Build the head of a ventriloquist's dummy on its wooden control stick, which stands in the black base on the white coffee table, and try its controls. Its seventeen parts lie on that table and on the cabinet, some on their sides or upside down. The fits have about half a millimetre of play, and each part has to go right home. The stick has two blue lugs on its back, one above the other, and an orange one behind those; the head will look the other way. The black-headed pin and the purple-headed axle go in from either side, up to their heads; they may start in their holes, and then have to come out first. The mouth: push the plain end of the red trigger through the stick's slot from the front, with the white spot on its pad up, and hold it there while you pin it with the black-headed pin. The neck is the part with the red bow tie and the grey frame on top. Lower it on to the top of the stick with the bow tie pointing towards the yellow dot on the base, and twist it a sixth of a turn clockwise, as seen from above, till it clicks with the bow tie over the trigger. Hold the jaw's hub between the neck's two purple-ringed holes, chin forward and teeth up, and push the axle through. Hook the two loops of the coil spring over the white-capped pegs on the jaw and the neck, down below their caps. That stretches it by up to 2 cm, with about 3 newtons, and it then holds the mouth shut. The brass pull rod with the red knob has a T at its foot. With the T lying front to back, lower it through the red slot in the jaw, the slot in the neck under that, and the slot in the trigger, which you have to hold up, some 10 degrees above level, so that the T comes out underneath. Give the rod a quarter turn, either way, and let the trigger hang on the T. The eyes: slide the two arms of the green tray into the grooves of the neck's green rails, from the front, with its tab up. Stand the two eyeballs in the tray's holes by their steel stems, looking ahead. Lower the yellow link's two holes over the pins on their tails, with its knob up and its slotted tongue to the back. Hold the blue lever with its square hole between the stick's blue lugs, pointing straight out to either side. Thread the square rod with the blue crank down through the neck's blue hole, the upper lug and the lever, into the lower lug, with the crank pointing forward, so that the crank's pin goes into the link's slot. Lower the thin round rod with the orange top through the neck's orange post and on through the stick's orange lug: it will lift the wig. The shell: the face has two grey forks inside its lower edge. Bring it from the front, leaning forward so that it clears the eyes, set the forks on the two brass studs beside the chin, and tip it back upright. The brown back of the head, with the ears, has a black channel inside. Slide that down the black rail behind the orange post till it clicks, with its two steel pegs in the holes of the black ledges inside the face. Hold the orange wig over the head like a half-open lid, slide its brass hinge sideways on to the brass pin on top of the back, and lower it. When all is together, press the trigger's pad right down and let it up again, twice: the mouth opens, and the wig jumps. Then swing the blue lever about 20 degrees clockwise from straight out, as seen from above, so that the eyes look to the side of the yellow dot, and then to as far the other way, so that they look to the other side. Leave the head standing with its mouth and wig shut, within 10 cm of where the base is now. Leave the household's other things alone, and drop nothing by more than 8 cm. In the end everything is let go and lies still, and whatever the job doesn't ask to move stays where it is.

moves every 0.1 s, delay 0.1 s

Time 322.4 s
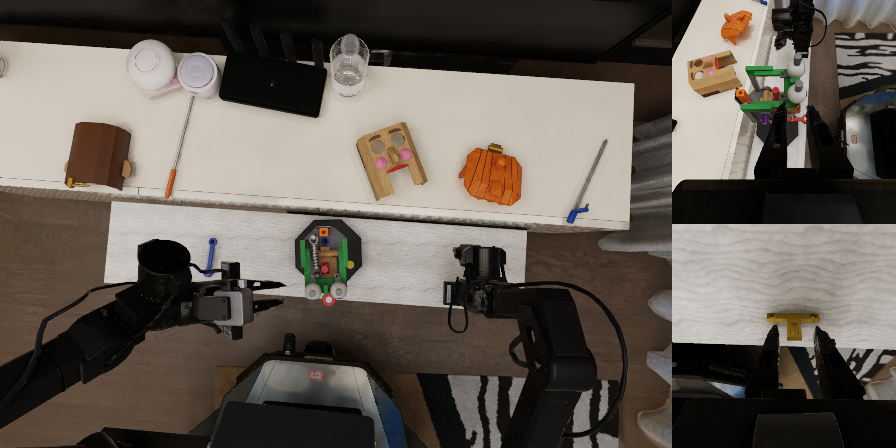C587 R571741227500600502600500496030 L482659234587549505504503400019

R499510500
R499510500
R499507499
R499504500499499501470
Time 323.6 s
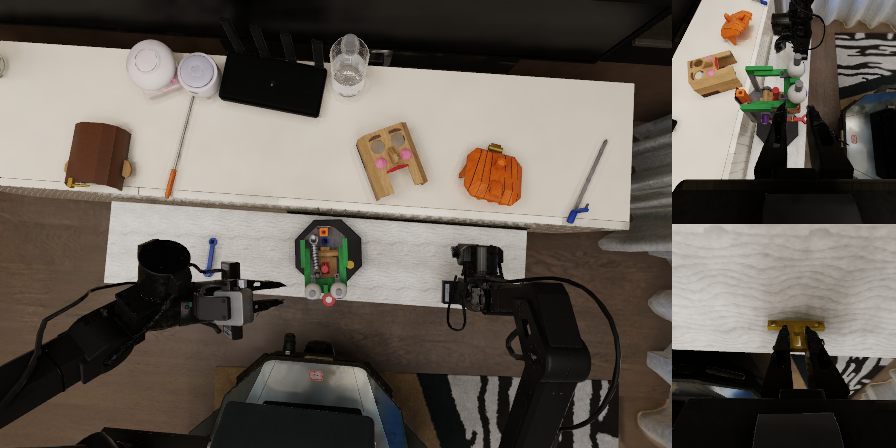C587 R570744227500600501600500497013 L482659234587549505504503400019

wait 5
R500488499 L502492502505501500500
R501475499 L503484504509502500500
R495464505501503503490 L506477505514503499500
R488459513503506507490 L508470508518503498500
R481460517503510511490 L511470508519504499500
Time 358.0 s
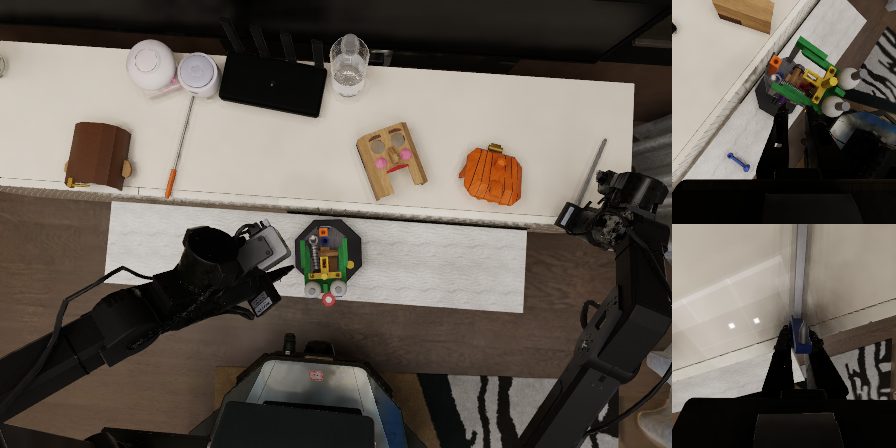C587 R622716266511597521590499457011 L482662246562575522552482416017

L470495507507511488500
L470496506508510489500
L470497501509510488500
L470499499509510488500
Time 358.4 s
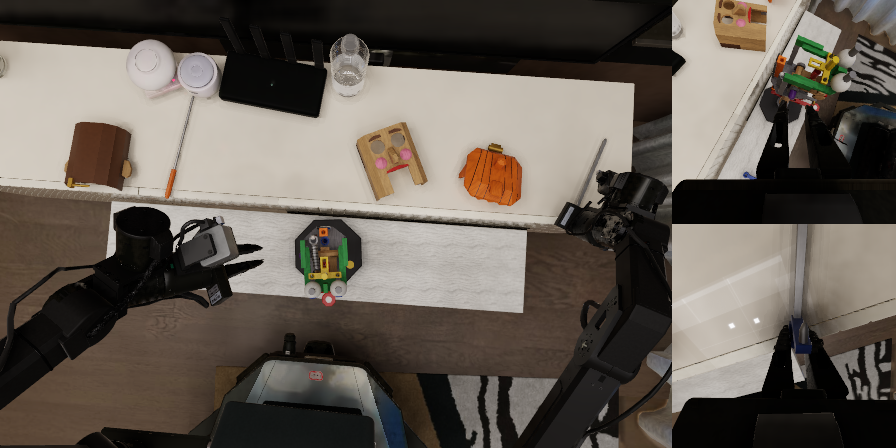C587 R622716266511597521590499457011 L472659248579559516532483407017

L468504496508509489500
L468508495508509488500
L469518496508506488500
L470528498508504488500
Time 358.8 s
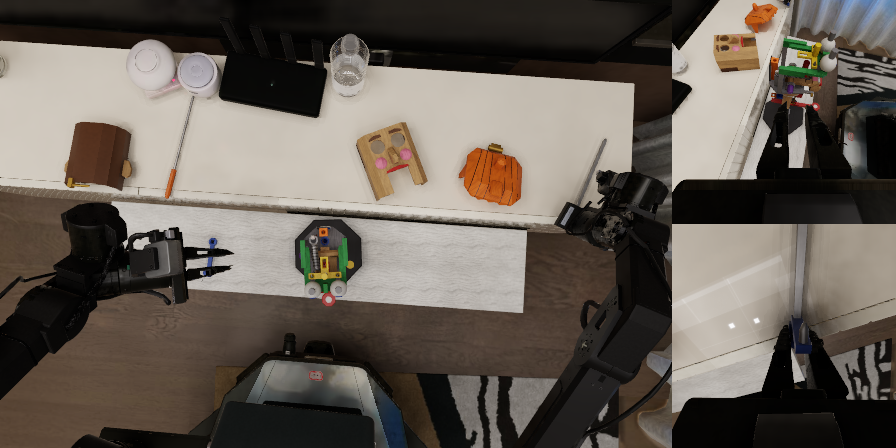C587 R622716266511597521590499457011 L461659246591541510514492401017

L479526498504502493500
L485532499501500497500
L490531498503501496500
L490531498503501496500
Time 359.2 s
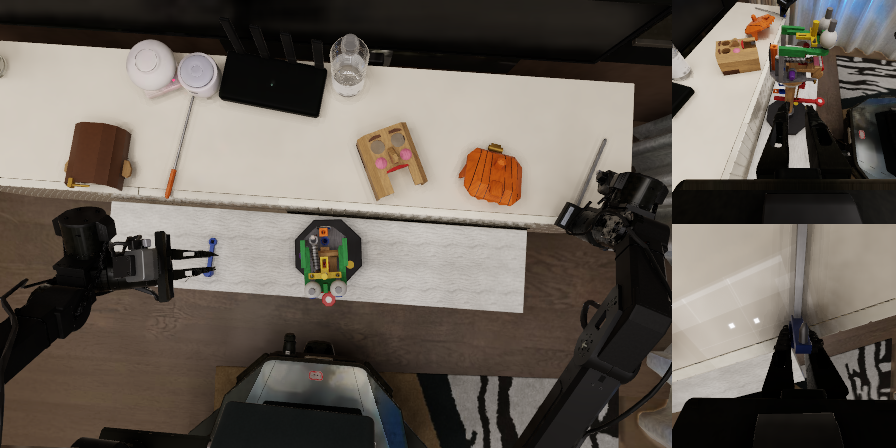C587 R622716266511597521590499457011 L453668246595530509510498400017

L491531496500500497500
L495519498
L497514498
L498513498
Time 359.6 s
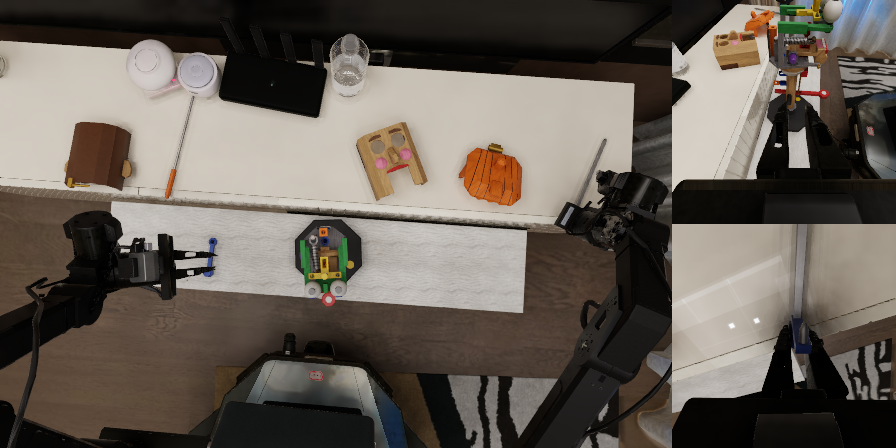C587 R622716266511597521590499457011 L451677245596526509509499400017

L498513498
L498513497
L499511498
L499510498501501500500
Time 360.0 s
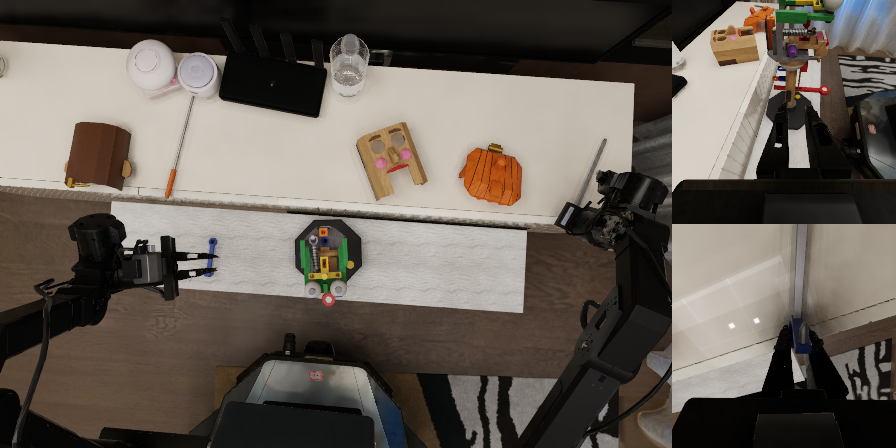C587 R622716266511597521590499457011 L450681244596526509509499400017

L499510498
L499509498
L499507499
L499504499
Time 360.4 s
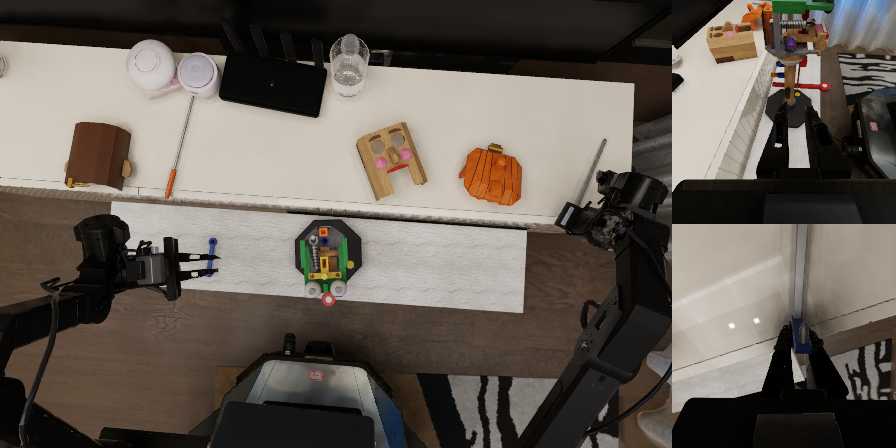C587 R622716266511597521590499457011 L450684244596526508509500400017

L499502500
L499502500
hold
hold
hold
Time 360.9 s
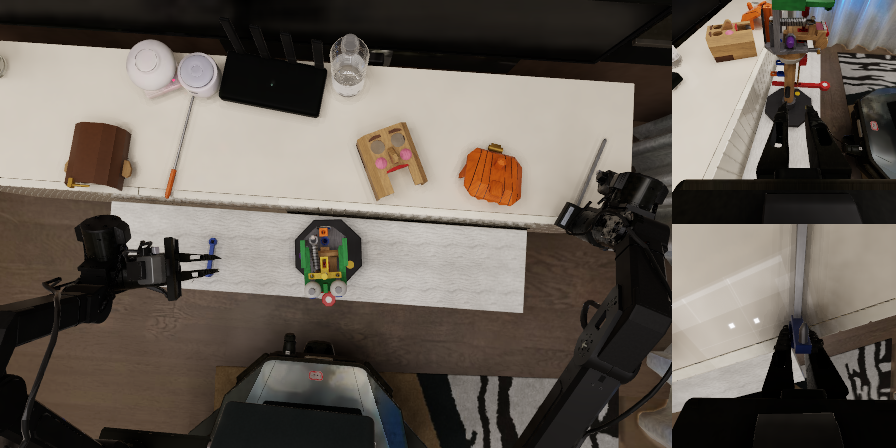C587 R622716266511597521590499457011 L450684244596526508508500400017

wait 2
R500485500
R501470500
R490466508503494500490
R481467518507487499490
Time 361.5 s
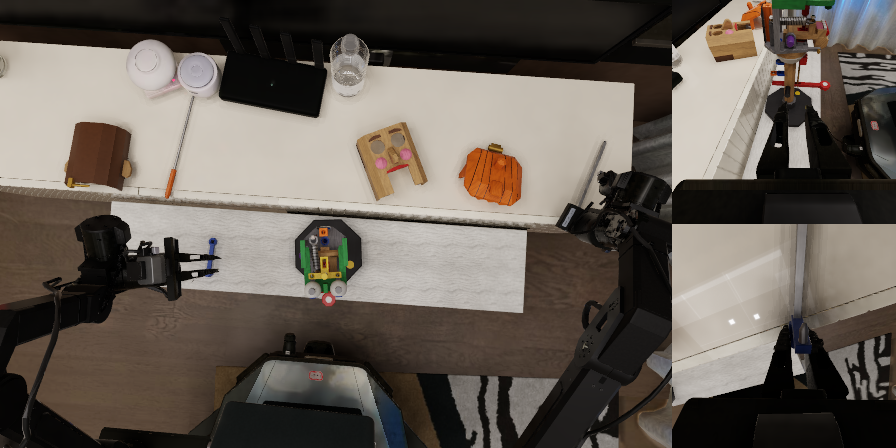C587 R621712265510598519591499458011 L450685244596526508508500400017

R481478515506490500490
R476480515505489501490
R472479516506485500490
R476482514505487500490
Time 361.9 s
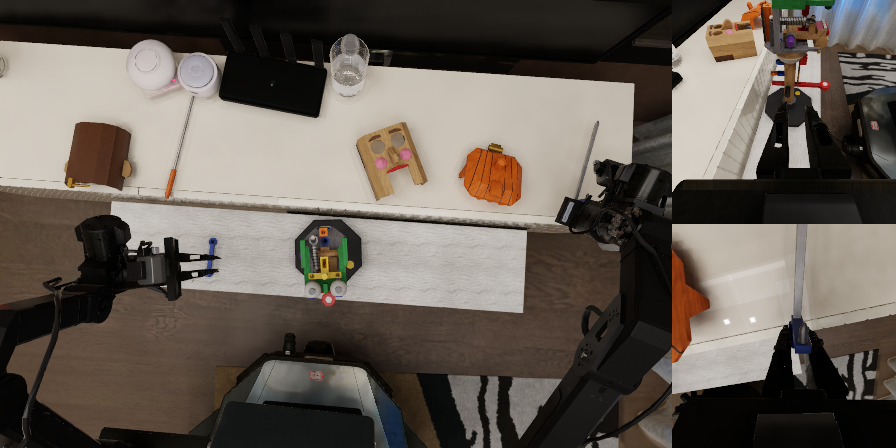C587 R614704270507596527597500475011 L450685244596526508508500400017

R473479514506487500490
R471478514507485500490
R476481512506488501490
R474479512506487501490
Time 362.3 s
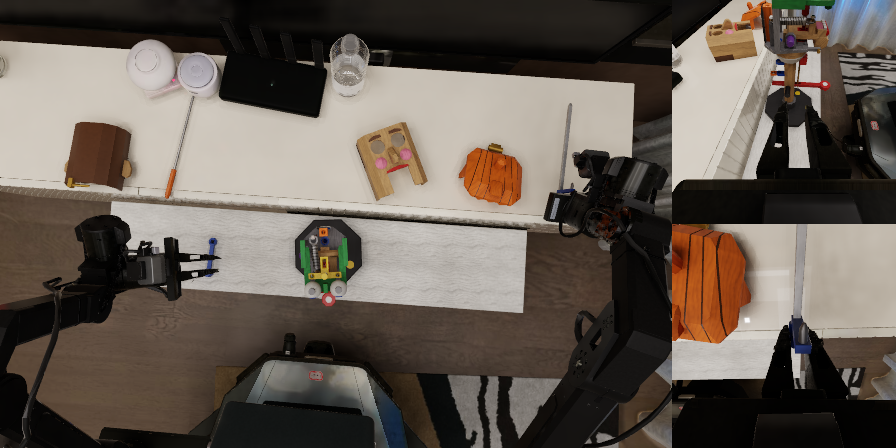C587 R604698275501594534600501493011 L450685244596526508508500400017

R472477512507485500490
R476481509506488500490
R473479509507487500490
R470478509507485499490
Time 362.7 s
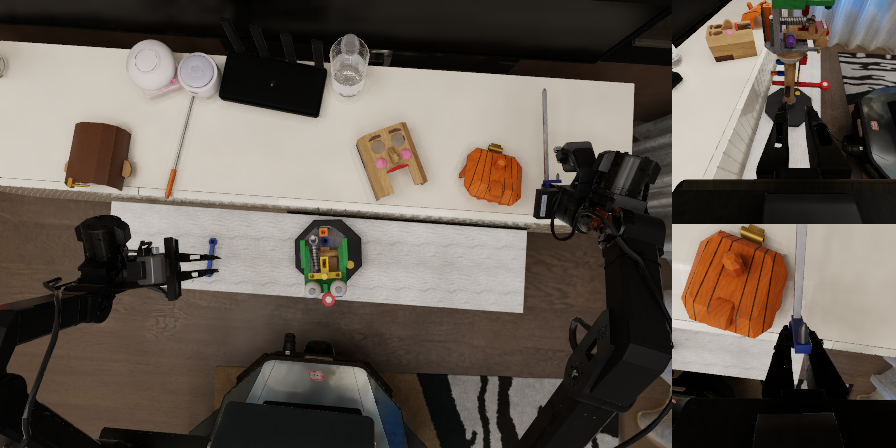C587 R597692278496592539600501508011 L450685244596526508508500400017

R476481507506489500490
R474479507507487500490
R470478507507484499490
R477482505506489500490
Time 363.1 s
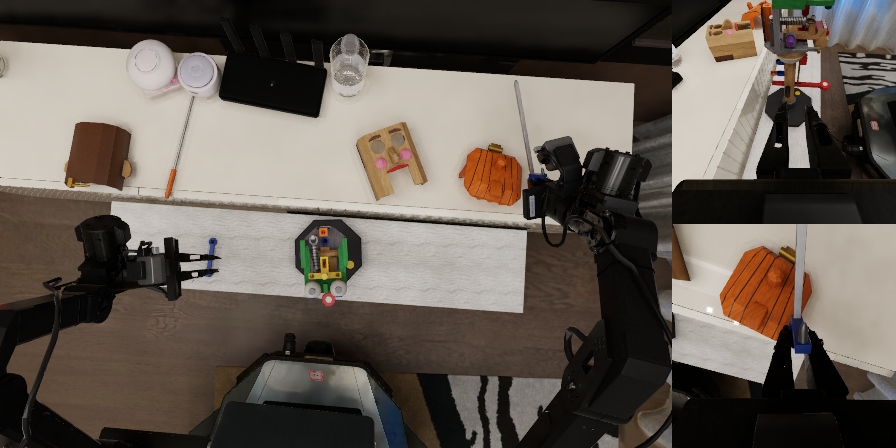C587 R587686280490589544596497528011 L450685244596526508508500400017

R474480505507488500490
R470478504508484499490
R477482504506489500490
R474480503507488500490
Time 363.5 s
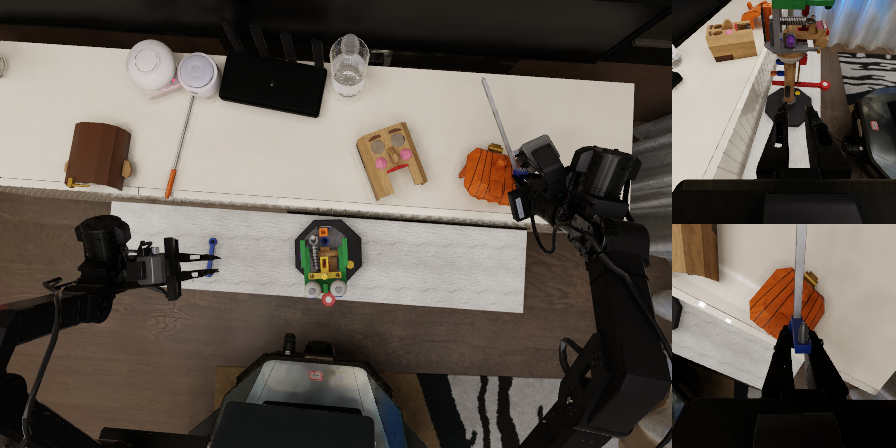C587 R579681281483586548591494542011 L450685244596526508508500400017

R471479502508484499490
R478483502506489500490
R476481501507489500490
R471480500509485499490
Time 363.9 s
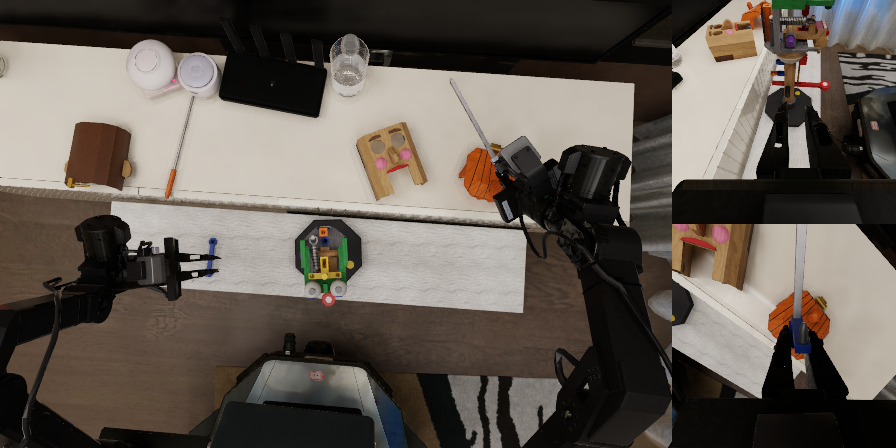C587 R570675282476582551581488557011 L450685244596526508508500400017

R465476498511482500490
R463474498511481500490
R465475496511482499490
R465476496511482499490
